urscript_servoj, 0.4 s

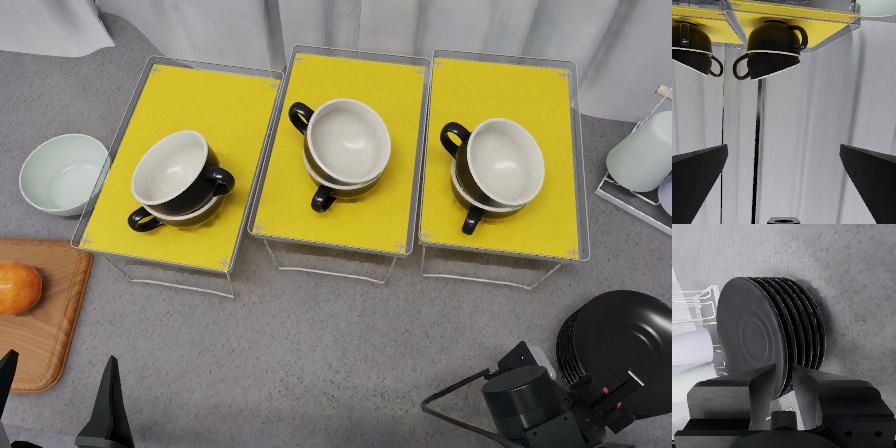R joints 22 96 15 11 46 -24, 233 -298 100, 46 -59 -67, -42 52 -74, 15. L joints -1 1 5 -8 2 -4, 241 234 289, 99 -10 -13, 9 99 -7, 90. Camera 149 -9 752, 43 1 -90, -2 -100 -2
servoj([0.3806, 1.6817, 0.2610, 0.1903, 0.8088, -0.4207]) # right
rq_move(213) # right
servoj([-0.0245, 0.0182, 0.0804, -0.1355, 0.0266, -0.0693]) # left
rq_move(0) # left

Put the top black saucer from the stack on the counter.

servoj([0.3050, 1.7656, 0.2520, 0.3541, 0.7809, -0.5205]) # right
